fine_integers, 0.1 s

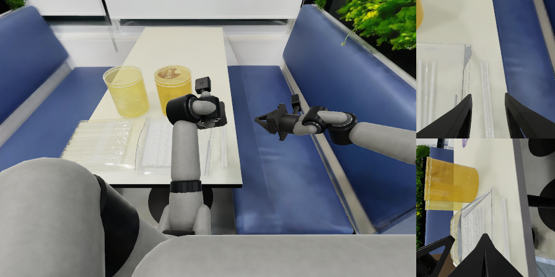R 576 -106 111, 63 68 -39, -5 -46 -89, 0. L 572 37 121, 68 -27 -69, -8 -95 29, 34. Base. Camera 63 58 561, 69 0 -73, 0 -100 0
57629,-10602,11094,-19743,4743,-6596,0,57229,3722,12094,26365,448,10482,3447,0,0,0

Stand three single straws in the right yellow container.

56971,-12115,11767,-19051,5360,-6889,0,58178,3163,10029,27292,435,9830,3578,0,-3,-11
